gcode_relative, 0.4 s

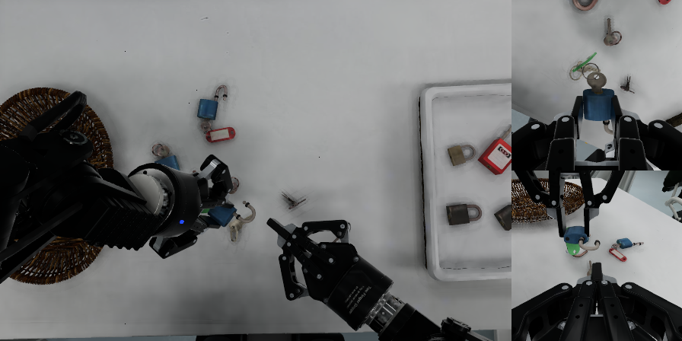R 304 -11 112, 59 73 -34, 80 -57 16, 0. L 323 70 118, -6 -34 -94, 81 -57 16, 30. Camera 311 5 703, 12 2 -99, 1 -100 -2

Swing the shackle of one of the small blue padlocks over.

T2 G91 G1 X0.0 Y0.0 Z0.0 A0.0 B0.0 C0.0 S0.0
